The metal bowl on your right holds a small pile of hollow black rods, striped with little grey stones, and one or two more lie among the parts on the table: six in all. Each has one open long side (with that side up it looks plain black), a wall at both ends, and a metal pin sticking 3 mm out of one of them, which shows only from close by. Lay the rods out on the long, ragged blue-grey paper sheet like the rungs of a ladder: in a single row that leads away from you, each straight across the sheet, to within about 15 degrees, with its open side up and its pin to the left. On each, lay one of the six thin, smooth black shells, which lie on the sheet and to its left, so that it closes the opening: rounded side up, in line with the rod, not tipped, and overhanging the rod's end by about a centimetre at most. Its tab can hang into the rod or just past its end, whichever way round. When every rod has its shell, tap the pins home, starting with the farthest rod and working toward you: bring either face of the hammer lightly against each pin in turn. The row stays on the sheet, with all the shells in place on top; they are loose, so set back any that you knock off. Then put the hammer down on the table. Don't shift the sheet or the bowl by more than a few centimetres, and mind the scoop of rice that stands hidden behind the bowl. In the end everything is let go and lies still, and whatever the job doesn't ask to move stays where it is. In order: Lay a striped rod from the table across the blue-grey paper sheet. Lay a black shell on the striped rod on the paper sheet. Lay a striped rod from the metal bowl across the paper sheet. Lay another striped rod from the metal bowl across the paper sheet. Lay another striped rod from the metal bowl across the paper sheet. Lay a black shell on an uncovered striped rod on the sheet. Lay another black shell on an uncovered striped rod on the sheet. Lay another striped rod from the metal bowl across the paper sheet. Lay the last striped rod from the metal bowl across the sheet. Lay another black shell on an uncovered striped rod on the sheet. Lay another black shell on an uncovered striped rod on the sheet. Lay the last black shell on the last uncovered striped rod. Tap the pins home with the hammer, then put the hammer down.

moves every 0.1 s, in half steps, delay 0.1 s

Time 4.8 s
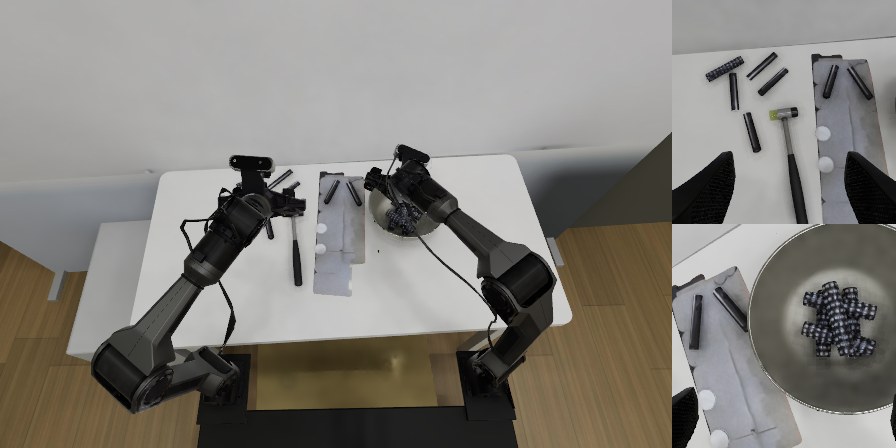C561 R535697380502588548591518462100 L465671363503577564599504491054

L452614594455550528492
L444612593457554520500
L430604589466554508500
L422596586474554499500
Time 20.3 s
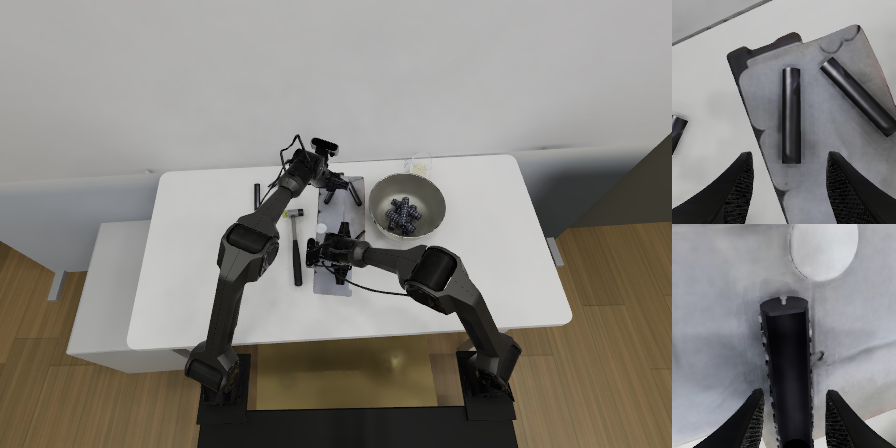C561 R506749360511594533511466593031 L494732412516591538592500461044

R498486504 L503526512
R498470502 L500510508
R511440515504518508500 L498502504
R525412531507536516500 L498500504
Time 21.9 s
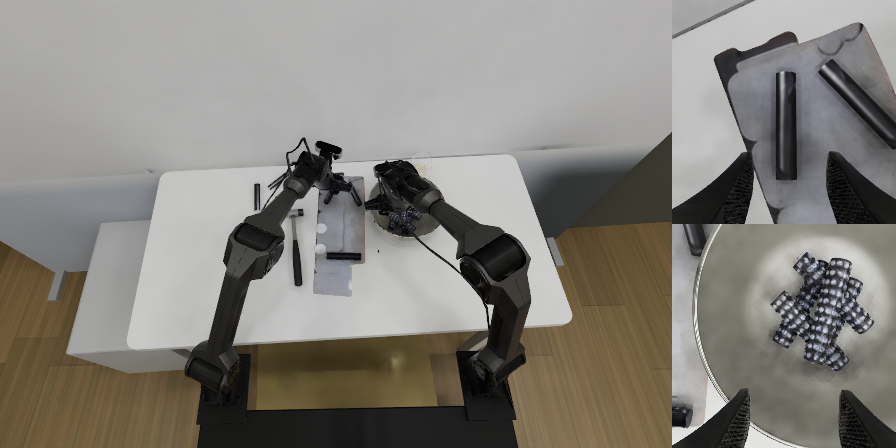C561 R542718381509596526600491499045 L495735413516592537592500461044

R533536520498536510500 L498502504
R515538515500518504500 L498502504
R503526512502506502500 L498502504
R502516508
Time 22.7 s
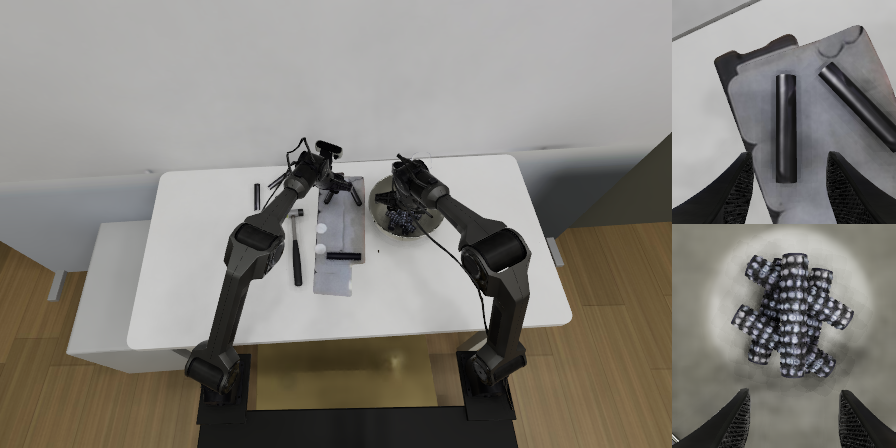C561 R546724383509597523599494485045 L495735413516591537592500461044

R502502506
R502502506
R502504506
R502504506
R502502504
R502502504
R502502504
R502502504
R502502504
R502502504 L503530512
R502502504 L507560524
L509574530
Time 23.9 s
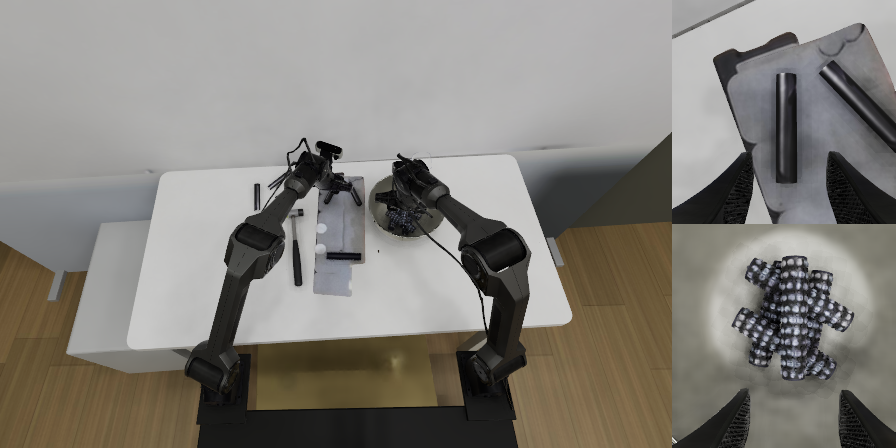C561 R546724384509597523599495484045 L495739414515592536592500461044

L511570533
L511550531
L511532531506500496500
L509516524506500496500
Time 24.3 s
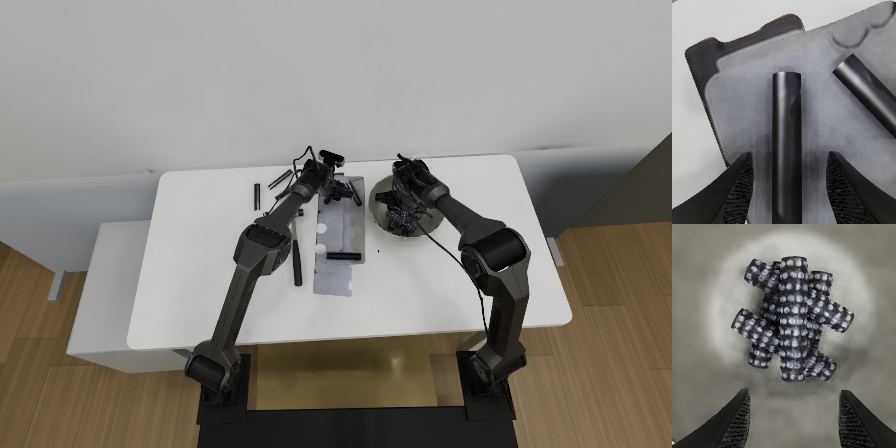C561 R546724384509597523598495484045 L496750416514593534592500461044

L507508520506500496500
L505500516
L503500514
L503500512504500498469
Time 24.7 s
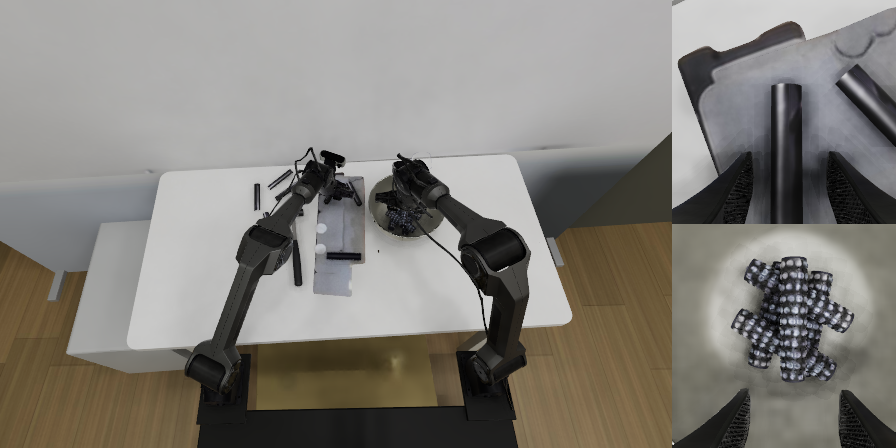C561 R546724384509597523598495484045 L497752418515592535592500461044

L502500510502500498469
L502500508502500498482
L502502506
L500502504
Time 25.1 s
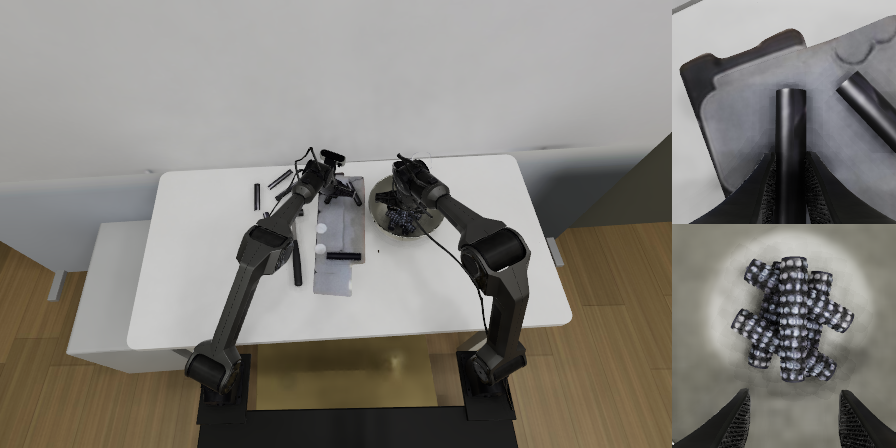C561 R546724384509597523598495484045 L497751419515592536592500461018

L500502504
L502502504502500498506
L500502504
L500502504
L500502504
L500488502
L498472500
L491446480500506500500
L486422457498512502500
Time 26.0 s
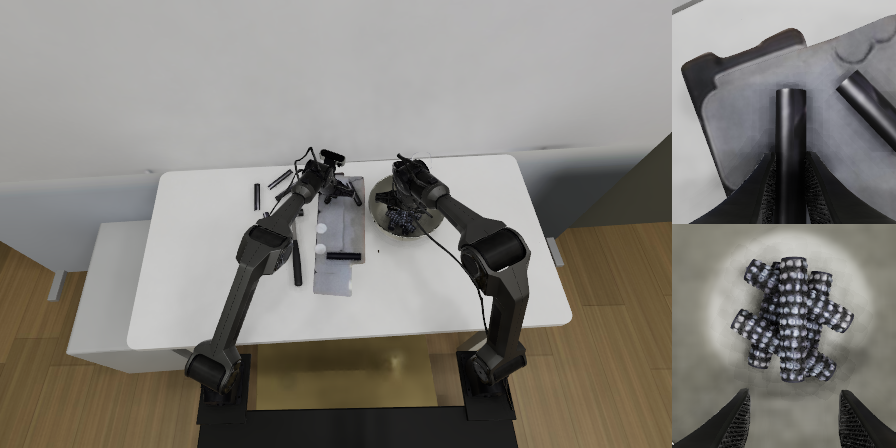C561 R546724384509597523598495484045 L496750418515592536592500461018

L489432425494538504500
L494454404490562506500
L499478384490584504500
L504488376490592498500
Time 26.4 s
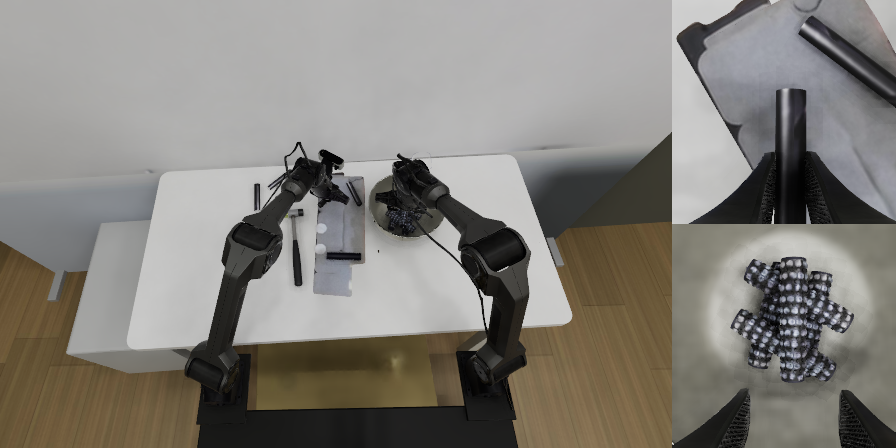C561 R546724384509597523598495484045 L494741405520594527581500442018

L504486372496594492500
L506480370503594486500
L504476368511592480500
L504472368515590477500
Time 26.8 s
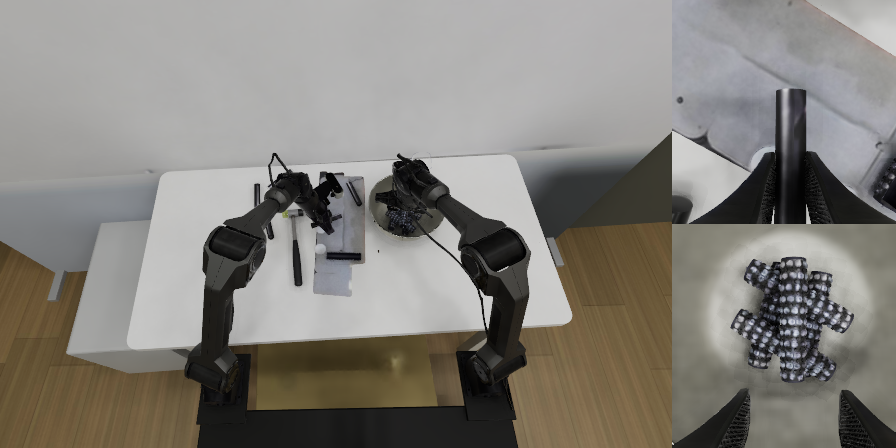C561 R546724384509597523598495484045 L493739379535594505534492406018

L515480389517574475500
L526488407519560477500
L534500448513534485500
L537510478508516490500
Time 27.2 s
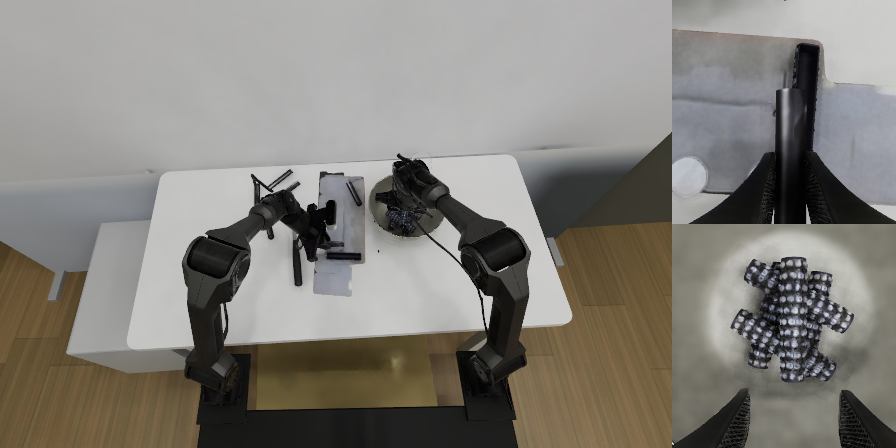C561 R546724384509597523598495484045 L495737362547588497498497400018

L530506495504506494500
L520506499
L510506496
L508506496
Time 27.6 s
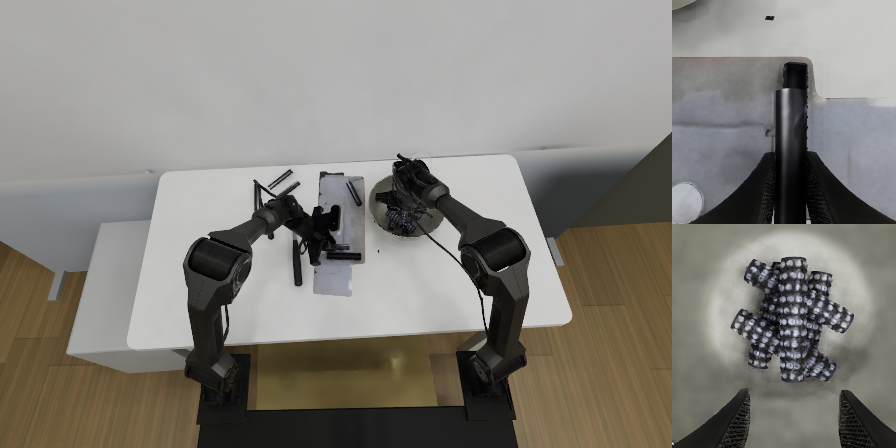C561 R546724384509597523598495484045 L498737363548588499496500400018

L508504496
L508504496
L508504496
L508504496
L508504496
L506504496
L504502498
hold
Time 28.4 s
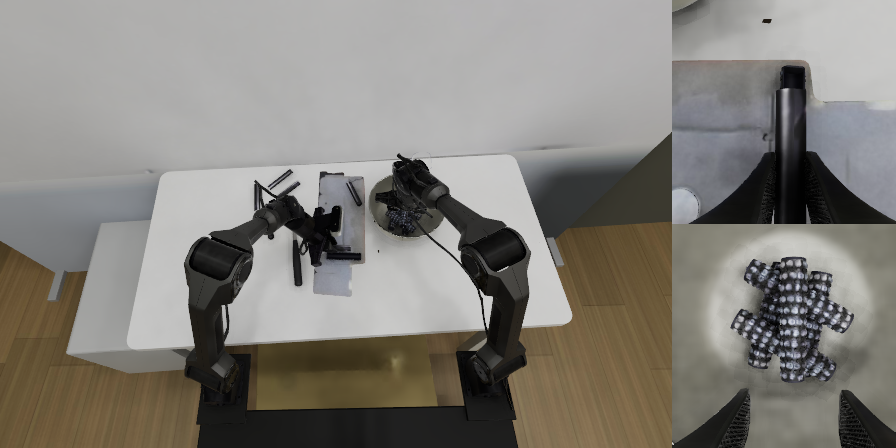C561 R546724384509597523598495484045 L499737362549587498496500400018

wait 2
L518510499
L536518498
L546524498
L548522502
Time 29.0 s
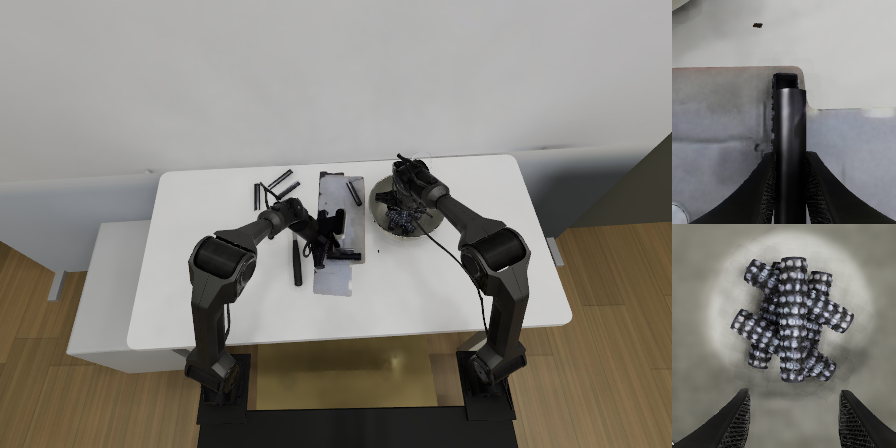C561 R546724384509597523598495484045 L503741360548587496494499400018

L534518506
L520516509
L510516510
L506518510
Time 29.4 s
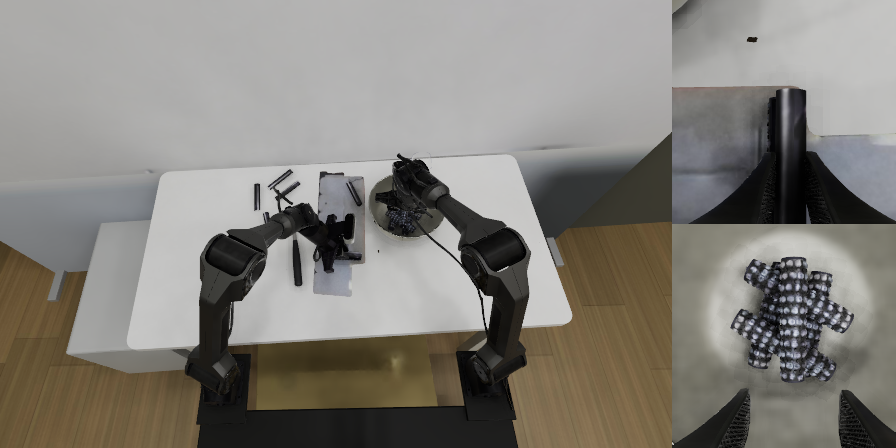C561 R546724384509597523598495484045 L507745360548588497496499400018

L504514508
L504512506
L502506504
hold
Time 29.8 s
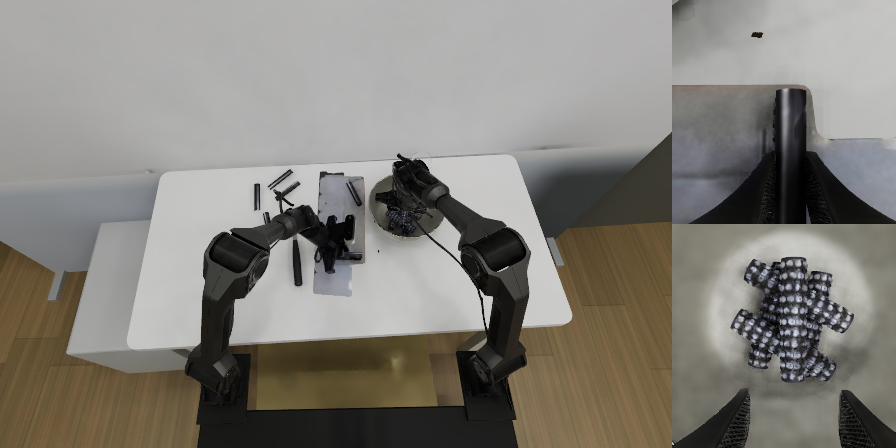C561 R546724384509597523598495484045 L507747361549587498496499400018

hold
hold
R504536506514500503500 L500498500500498500514
R509574514528498507500 L500498500500500500511
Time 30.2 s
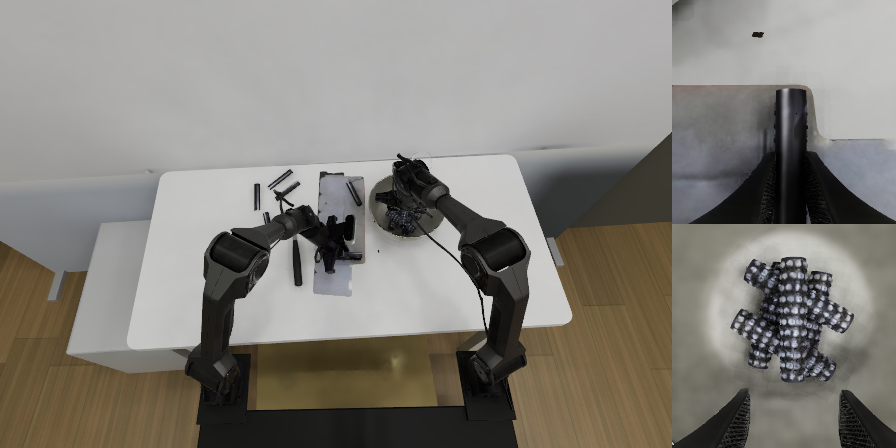C561 R547725384509597524598495483045 L507747361549587498496500400020

R509584518528498507500 L500500500500500500506
R507570522522500507500
R503546522514500505500
R501538518506500502500
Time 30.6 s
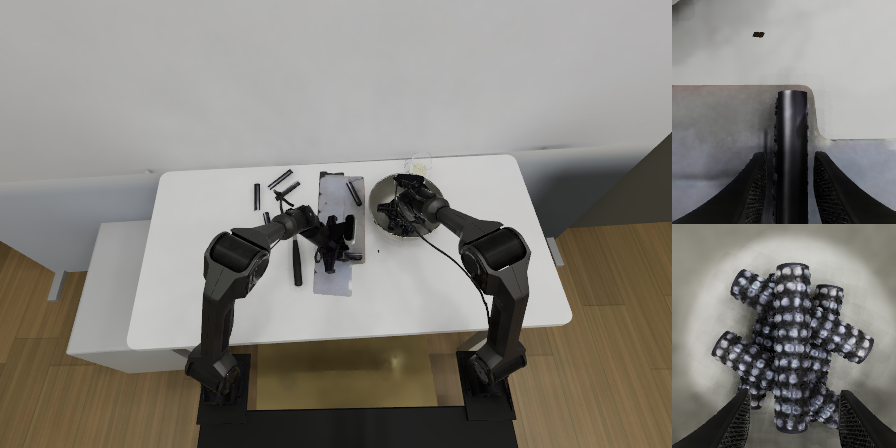C561 R548738387506593537599500483045 L507747361549587498496500400029

R502528510
R502520504
R502510502
R502504500
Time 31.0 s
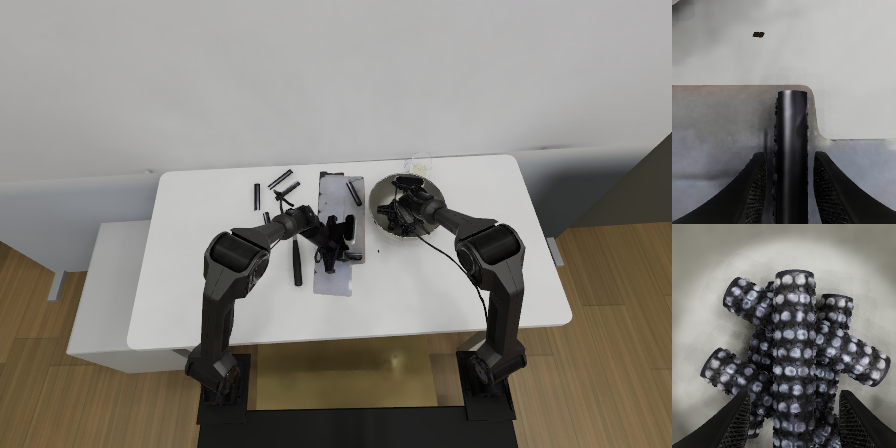C561 R548742389506593537599501483045 L507747361549587498496500400029

R500502498500500500468
R500502498500500500468
R500502498500500500482
R500502498498500500494
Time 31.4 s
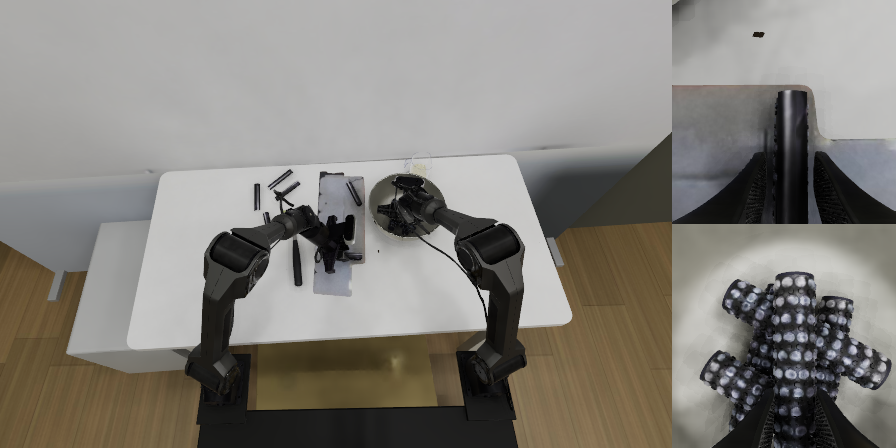C561 R548742389506592538599501483020 L507747361549587498496500400029

R500504496498500500494
R500502496498500500494
R500502498500500500504
R500502498
R500502496
R500502496
R498488490 L498484502500498500500
R495472484 L494466502
R493442470 L510440508488480491500
R492414458 L525418515479464483500
R472406453503502518500 L547402522463448472511
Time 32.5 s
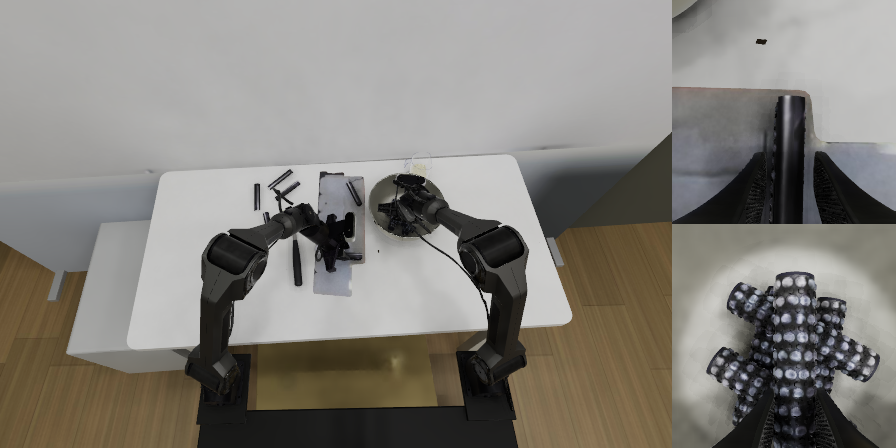C561 R548737388506592539598501483020 L508743361550586497501496400029

R454412452506506536500 L563394527454438464511
R442422465517514559500 L569386527444434459505
R435426479527522575500 L569380527440434459500
R448416496536532582500 L565374523436440459500
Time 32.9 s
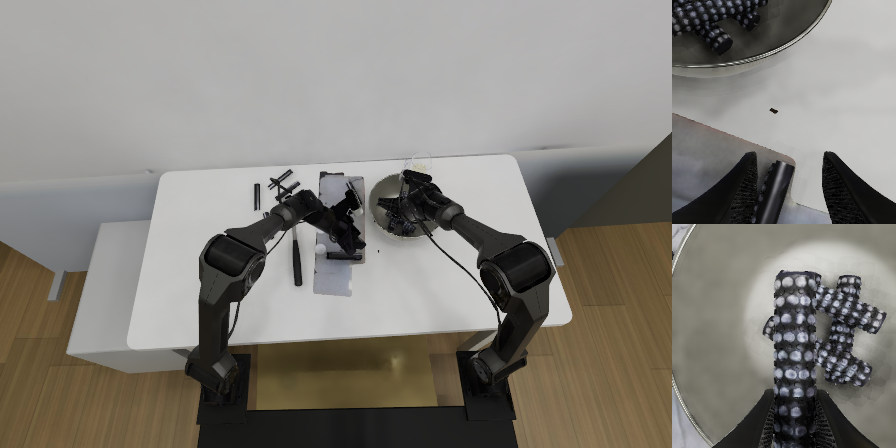C561 R542723382489589544595522478020 L518729365565576496531469410039

R472406507540540580500 L561372519432444457500
R509402512545550574500 L559382515428450457500
R537404516545558568500 L555392515426454455500
R561420513543558558500 L551402516424460454500
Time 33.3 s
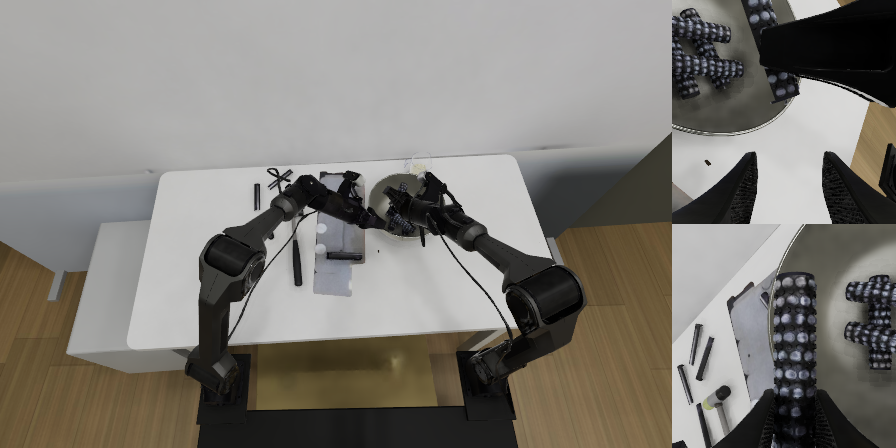C561 R539708383468564570564569466020 L531709368583555495545427448039

R550444506532540544500 L531436513447476470500
R556448501536540550500 L531438515447478468500
R545442482539532564500 L531426517440478463500
R542430466547528574500 L535410522426476457500
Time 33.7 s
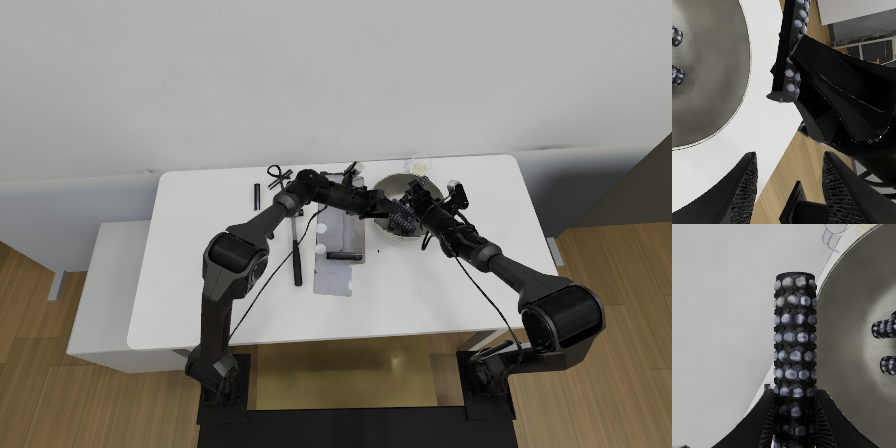C561 R548701383474544586538586467020 L536700369592539494537410478039

R523422441544510586500 L541414520432482459500
R506418424544496590500 L545424514442488463500
R492428422534486580500 L544452508467494476500
R483440427525482565500 L544474498485500487500
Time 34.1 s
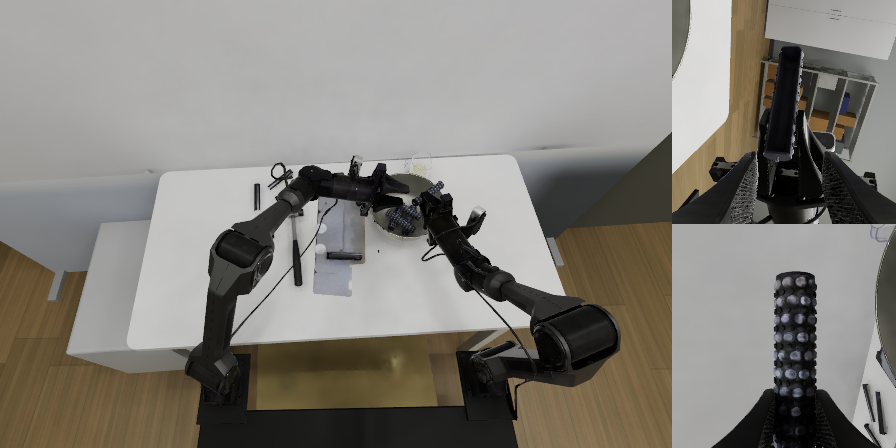C561 R552690373467507594486598488020 L544688374599516496517403520039

R490460453516486539500 L530486495496502496500
R495474476509492518500 L514490501
R498484490506498506500 L504490504
R500490494 L500490506
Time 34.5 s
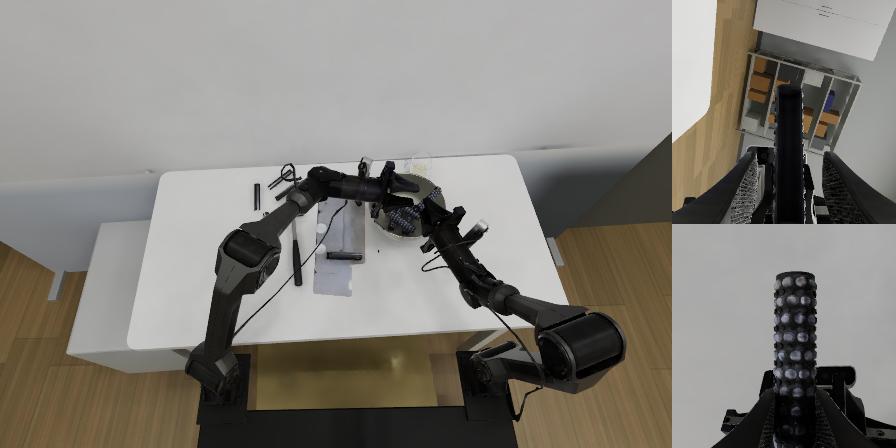C561 R551686368462497592471595491020 L548688372599515495515404523039

R502492494 L500490506
R502492494 L502490506
R500492494 L500490504
R500492494 L500492504
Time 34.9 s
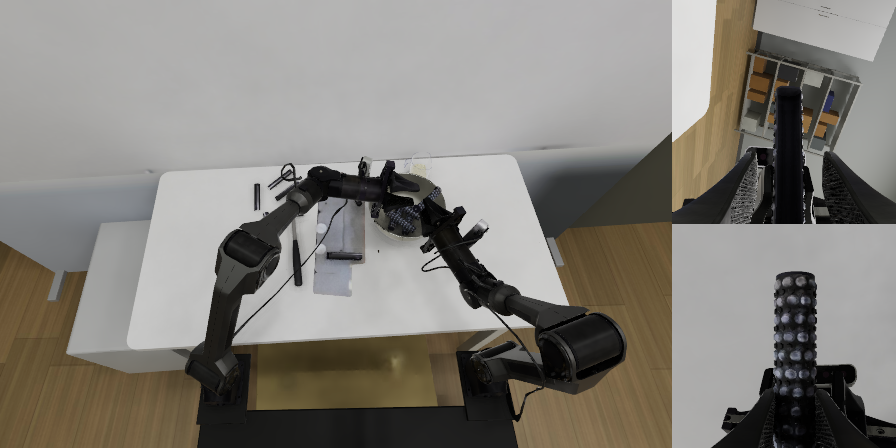C561 R551686368462497592470595491020 L548688373599515495515404523039

R502490494 L500492504
R502492496 L500492504
R502492496 L500492504
R500492496 L500492504
R500492496 L500492504
R502492496 L500494502
R502492496
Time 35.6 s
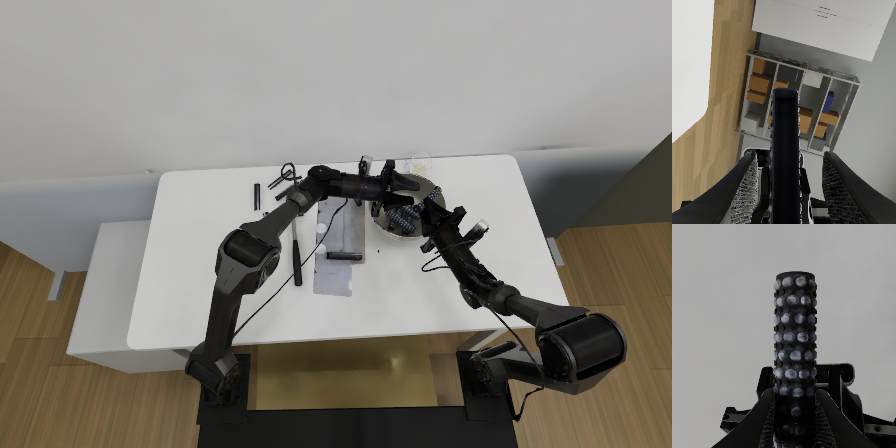C561 R551686368462496592470595492020 L548687373599514495515404522039

R500494494
R500492496
R502496498 L520506501498502498500
R502500500500500500500 L542514500496504498500
L552516496496504500500
L550512492
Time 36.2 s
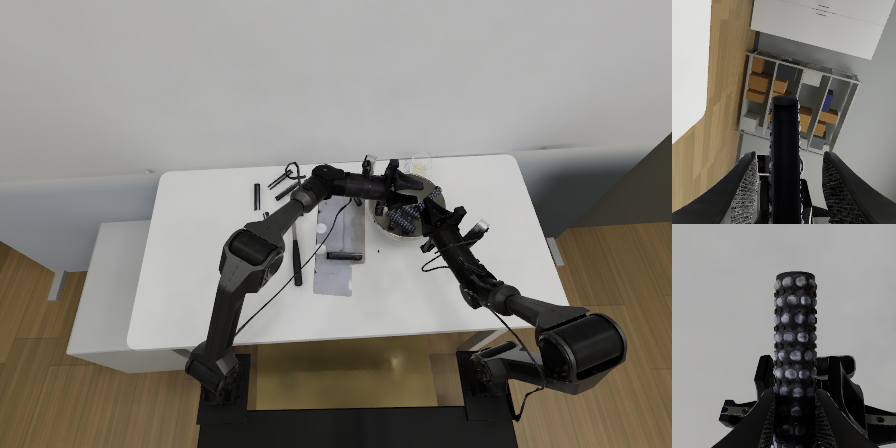C561 R551686368462496592470595492020 L553689373599514494515404523039

L536506496
L522504497
L510504498
L504504500
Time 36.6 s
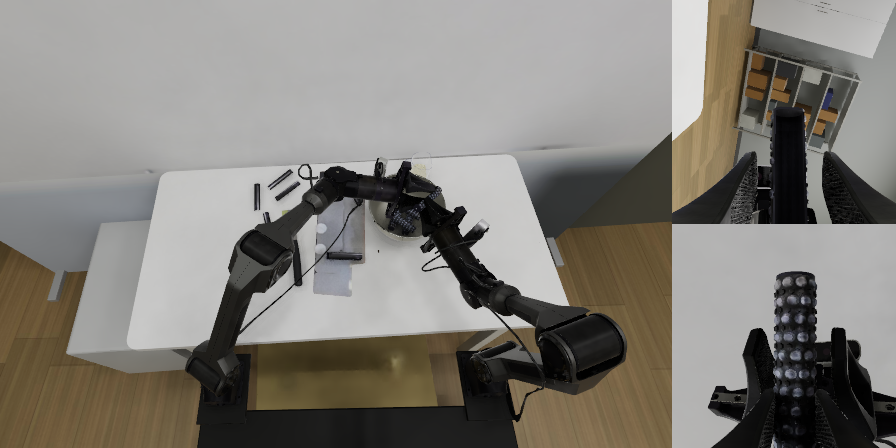C561 R551686368462496592470595492020 L557689373599513493515404523039

L502502500498500500474
L502502498498500500474
L502502498500500500487
L502502498500500500494
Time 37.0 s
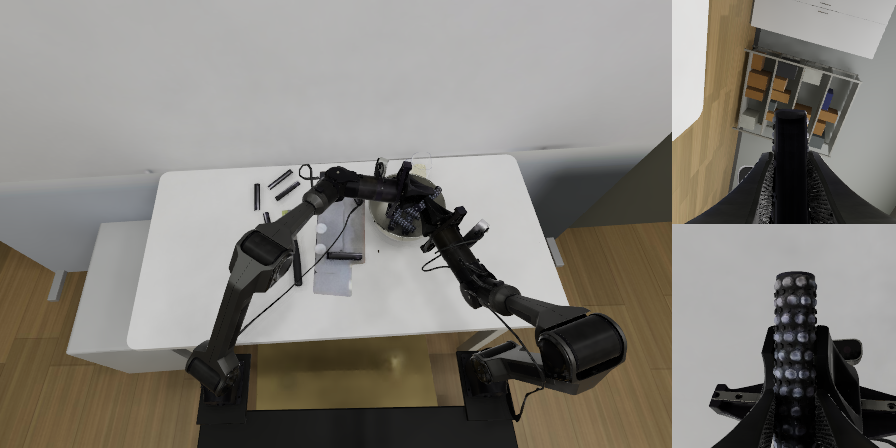C561 R551686368462496592470595492020 L557689373599514493515404523020

L502502498500500500494
L502502498500500500494
L502502498500500500504
hold
R498500498500500500516
R500500498500500500516
R500500500500500500510
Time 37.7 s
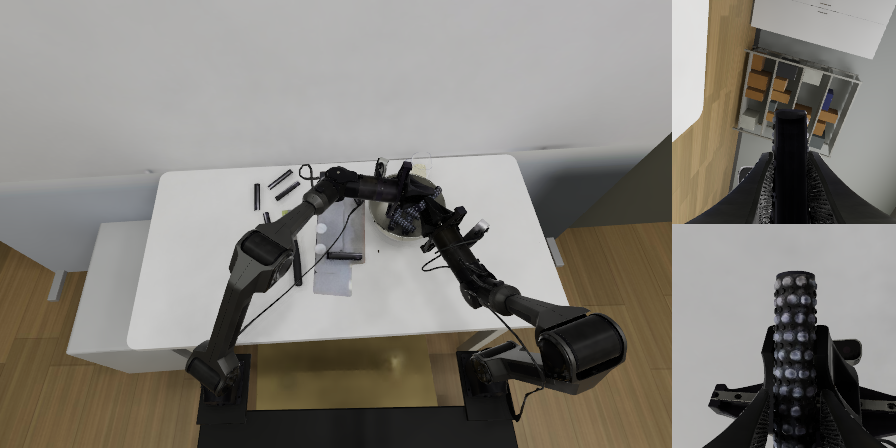C561 R551686368462496592470595492035 L558689373599514494515404523020

hold
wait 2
R509502488500500498500 L486496509
R519504479 L471490517
R526502499501506472500 L465464518506500502500
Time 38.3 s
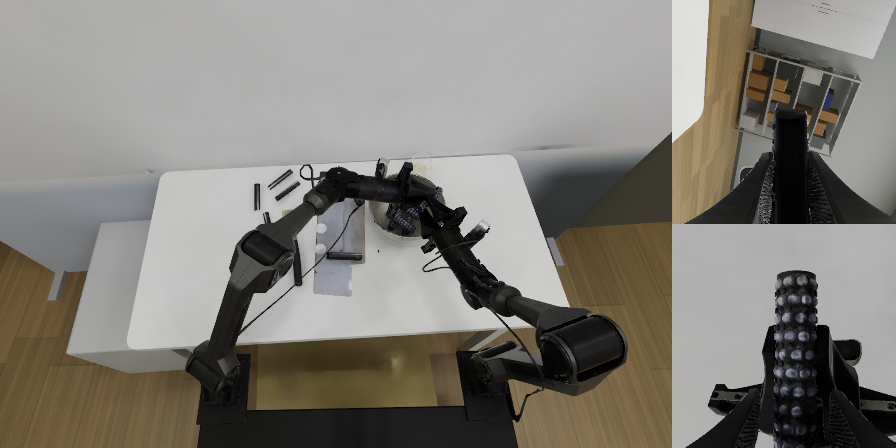C561 R552686366463496593471595492035 L557689373599514494515404523020

R527498525502512450500 L461438518512502503500
R528490553503514426510 L453462524539506512500
R529480569504514412510 L443494525565512519500
R529472569500510406505 L431538531585518526500
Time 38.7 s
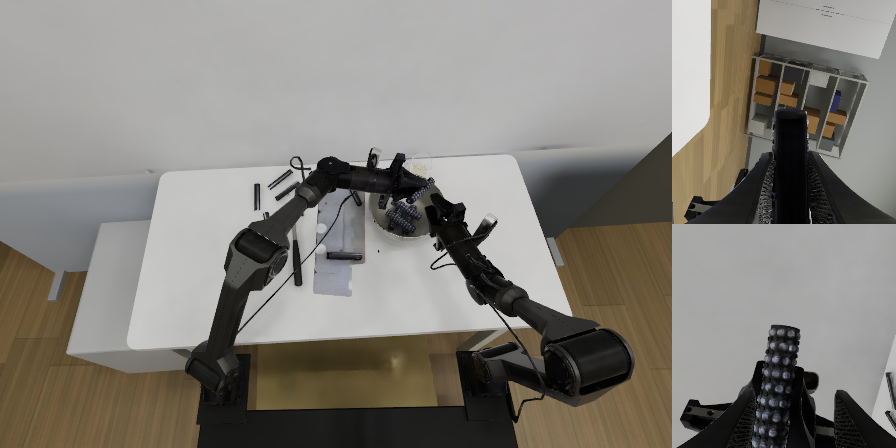C561 R556686372469508595506600494045 L551686378598520495520402508020

R529470563496506404500 L424564537593522532500
R528468551492498404500 L418572536593526534500
R524466543488492403500 L414578534590530536500
R521468531484484405500 L407584530586536536500
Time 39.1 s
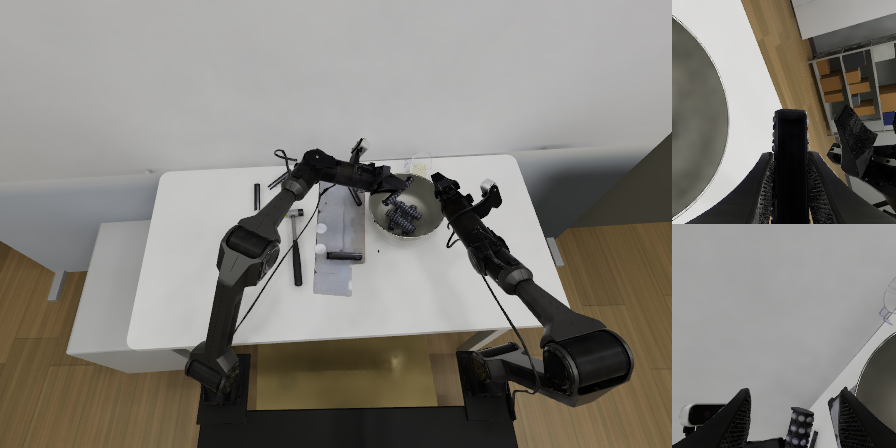C561 R560682381476524594551586491045 L540696383593536497532413463020

R519474521484482413500 L403586528584542538500
R509486512485482437500 L431558517557530527500
R497526516475472441500 L427560515553534528500
R493560524465466438500 L415566514557538533500
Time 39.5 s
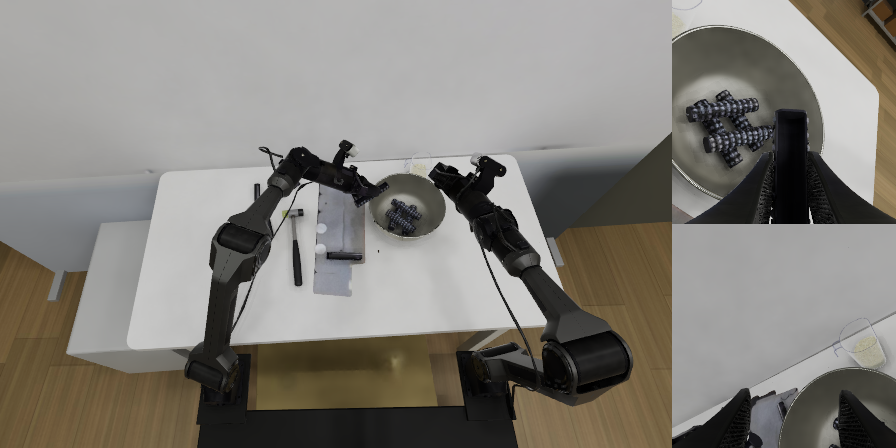C561 R562678384482541590584553493045 L526707388585553498534444425020

R491590526457456432500 L397578513566552537500
R491604524453452432500 L383582517568556541500
R489610514451444438500 L383588515562558539500
R488608507451440444500 L389594509554556537500
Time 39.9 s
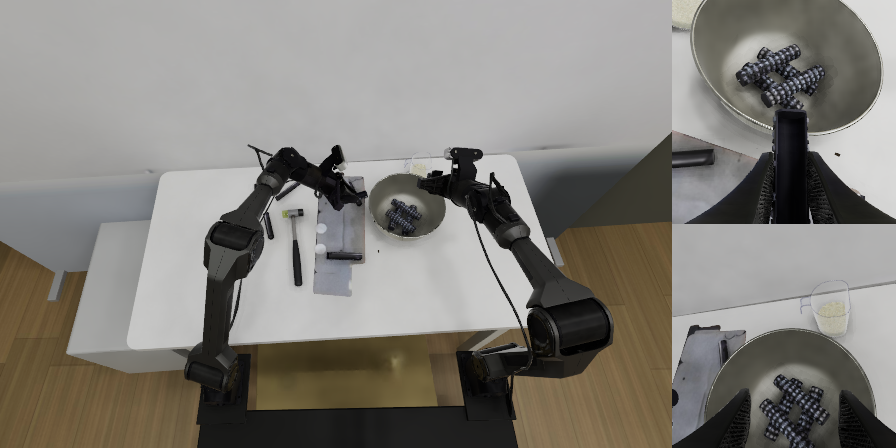C561 R561692387482567572598518508045 L511718390573568499517480403020

R486604495450432452500 L434604501533540526500
R484600489450428460500 L474612499515522515500
R483592479449424468500 L504590500506508506500
R483588471451422474500 L518564501
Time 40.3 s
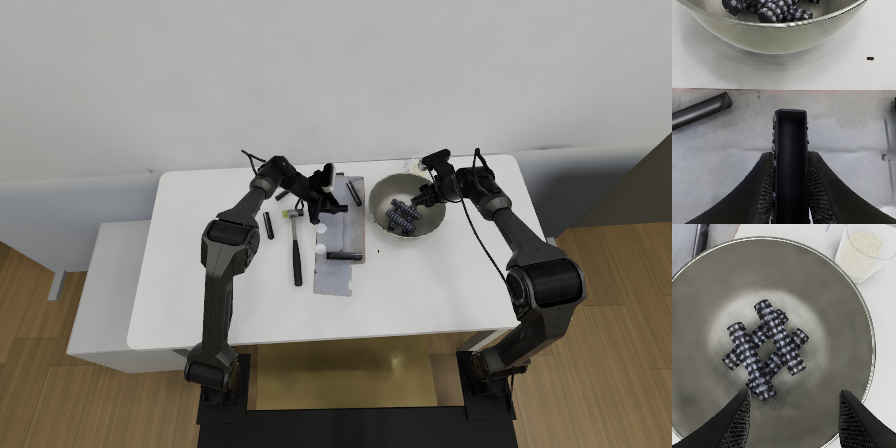C561 R559712385482591537587498549045 L501737391563578497496500400020

R483582471457432484500 L518530501
R483578473462442492500 L512508501
R483564485478464497500 L504502502
R482552495490482502500
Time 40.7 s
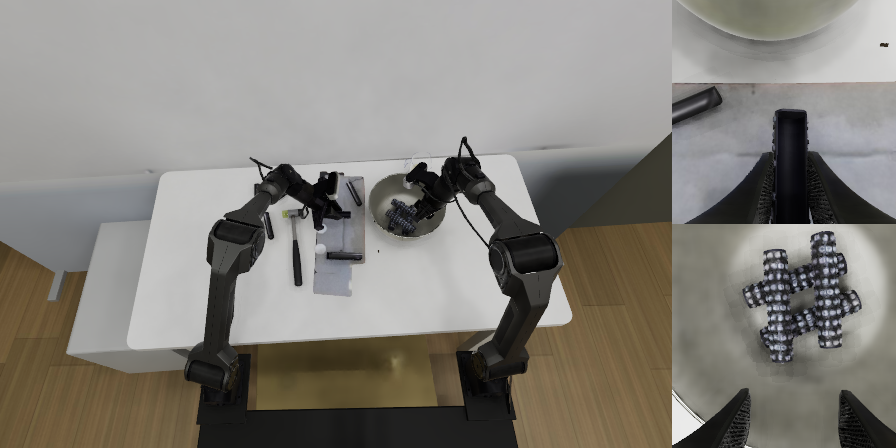C561 R557725380481598509565505576045 L503741390563578497495500400020

R486528503496494502500
R488514503
R490508504
R490504504
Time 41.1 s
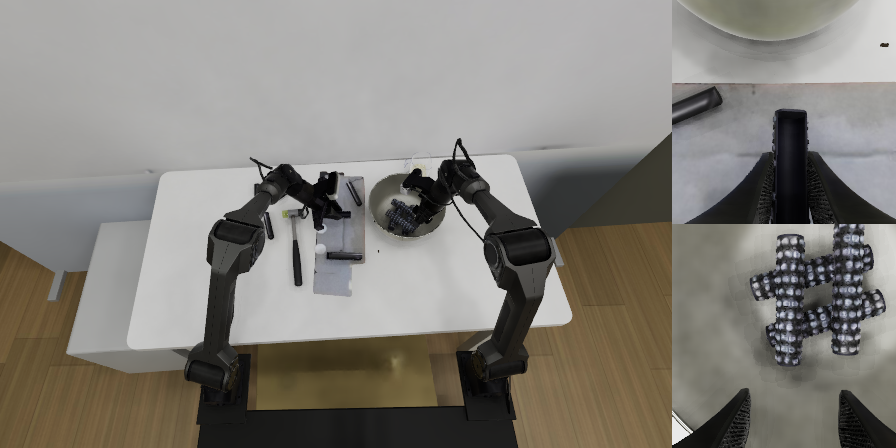C561 R557728380481598507563507577045 L503741390563578497495500400020

R492504504
R492502504
R490502504
R492502504
R492502504
R490502504
R490502504
R492502504
R492504504
R490502504
R490502504
R482536509496502506500 L514516501
R473570515492504510500 L530534499500498500500
R467582517492502510500 L538542498
R467576515496502510500 L538540496
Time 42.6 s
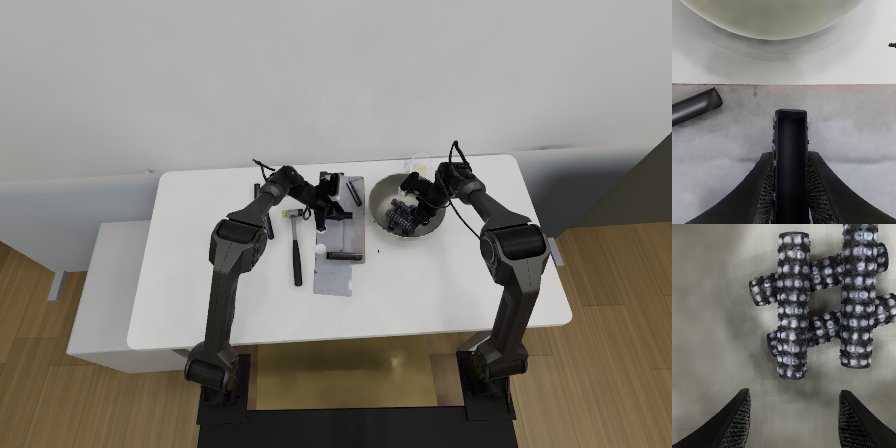C561 R555735380479598504563511577045 L505744391563578498496500400020

R473554513500502506500 L528530495
R477542511 L520520499
R482532505 L512510501
R486526501 L506504500
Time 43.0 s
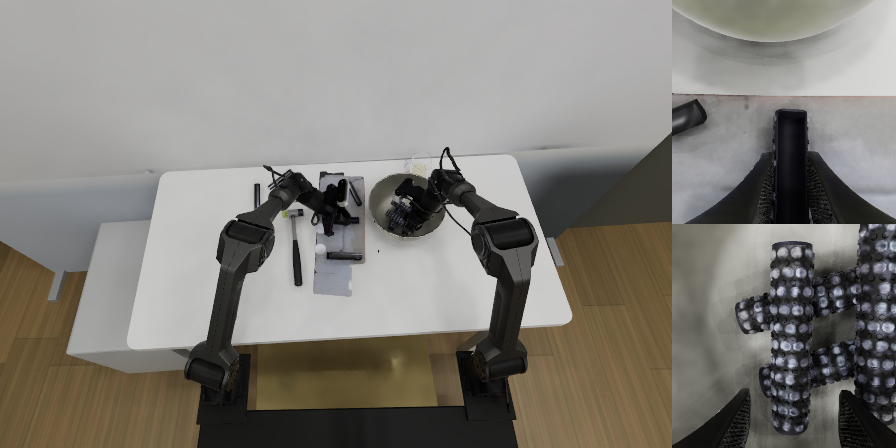C561 R552744382477597503563513576045 L509749390563578498496500400020

R488518499 L504500498500500500514
R490512500 L502498498500500500510
R490508498 L502500498500500500505
R492506498
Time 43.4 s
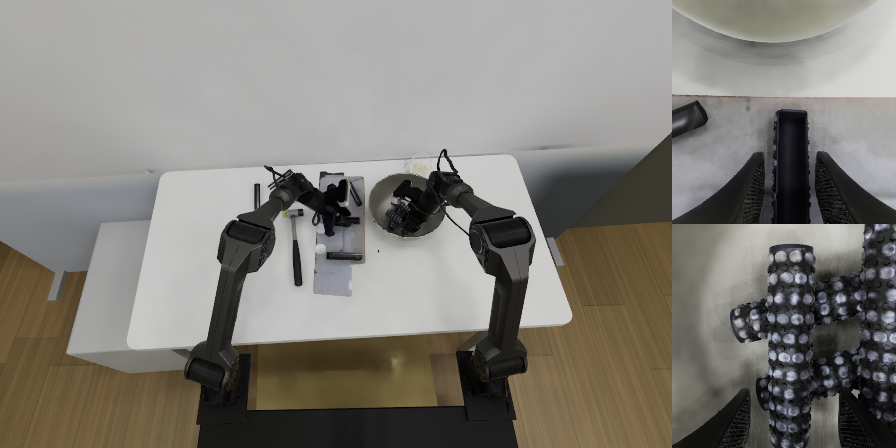C561 R552746383476597503563513576045 L510750391563578498497500400030

R492506498
R494506500 L502500496
R494506498500500502478 L502500496
R496504498500502502478
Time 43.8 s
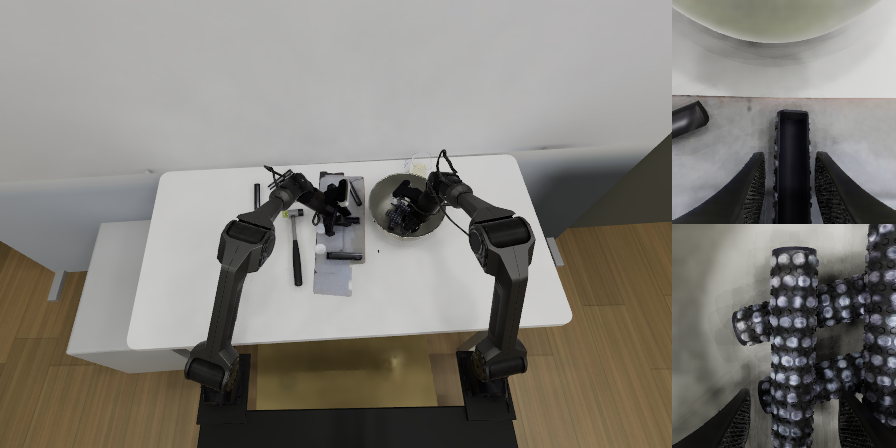C561 R551746382476597503563513576035 L510749391563578498497500400030

R496504500500502502489
R496502500
R496502500
R496502500
R496502500500500500490 L496484500
R496502500500500500490 L490470502
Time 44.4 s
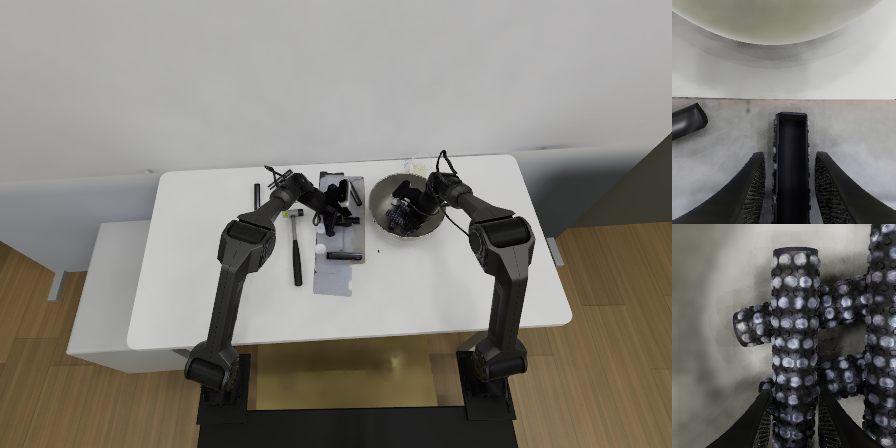C561 R551746382476597503563513576021 L510749391563578498497500400030

R496502500498502500494 L492440508488482493500
R496502500498502500494 L493416516479468487500
R496502500500502500494 L497400524465450476510
R496502500500500500504 L499392532457438468510
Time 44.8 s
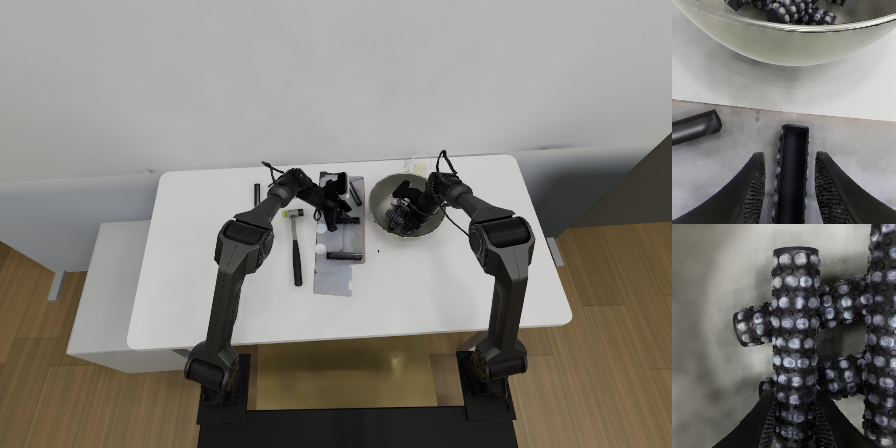C561 R551746382476597503563513576020 L510742392566575500508493401033

R502488498 L498386536450434464505
R508474498 L498384536448436462500
R516446497 L497382532444440457500
R522416495 L495380530444442455500
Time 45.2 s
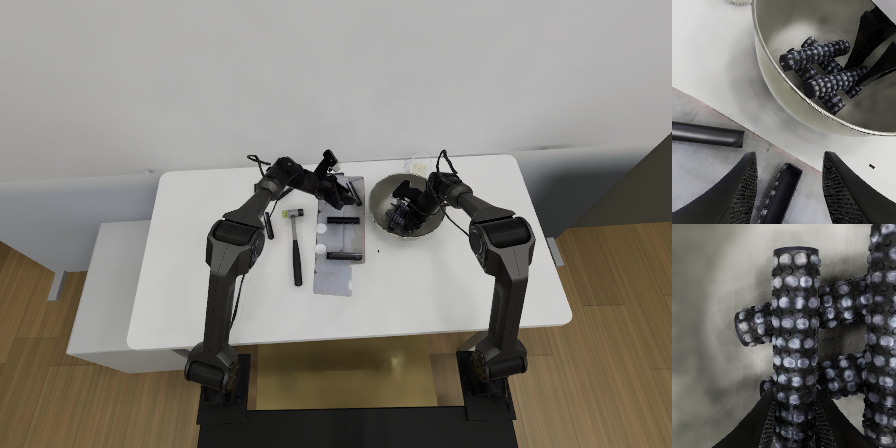C561 R551745382476597503563513576020 L511726398577563508539463416040

R512396503502510506500 L493374528442446453500
R498388510501520514500 L489372526440448451500
R457396522499540532500 L485370521438452449500
R419402530496556550500 L483366519438456447500
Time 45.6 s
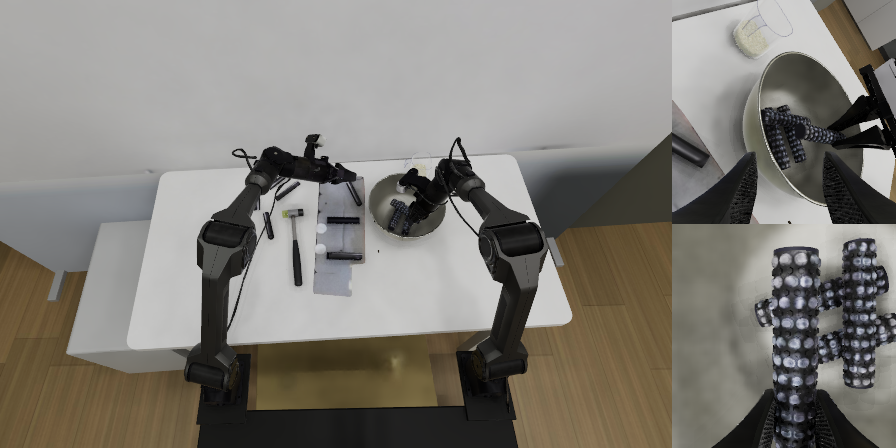C561 R552731383472596505566515574020 L511708403586547517549429450040

R400402537493566562500 L479366517436462445500
R394396541489568566500 L477362513438466445500
R398384543485564569500 L474360507437470443500
R404374546485562571500 L470360503437474441500
